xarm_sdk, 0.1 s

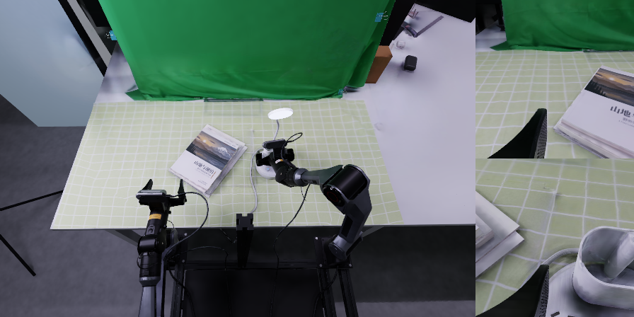R 374 -84 62, 79 15 -60, 19 -98 1, 99. L 180 299 167, 98 2 -21, 2 -100 -1, 100. Camera -166 41 983, 48 1 -88, 2 -100 0
right.set_servo_cartesian([373.6, -83.7, 62.3, 179.4, -53.0, 11.3])
right.set_gripper_position(843)
left.set_servo_cartesian([179.8, 298.9, 166.7, -178.2, -77.8, -0.7])
left.set_gripper_position(850)

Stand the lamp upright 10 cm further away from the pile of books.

right.set_servo_cartesian([383.4, -86.5, 61.3, 179.1, -53.3, 11.1])
right.set_gripper_position(847)
left.set_servo_cartesian([179.8, 298.9, 166.8, -178.2, -77.8, -0.6])
